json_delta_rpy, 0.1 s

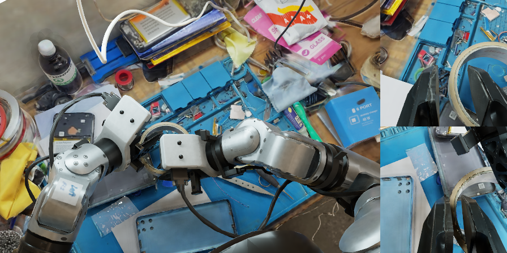R 240 -9 62, 31 71 -63, 91 -41 -2, 12. L 315 -27 65, 24 -74 -62, -95 -32 2, 28. Camera 104 23 697, 27 -16 -95, -51 -86 0

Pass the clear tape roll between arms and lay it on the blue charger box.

{"right": {"grip": 0.00}, "left": {"position": {"x": -0.3, "y": 0.0, "z": 4.9}, "rotation": {"roll": 0.3, "pitch": 0.2, "yaw": 0.1}}}
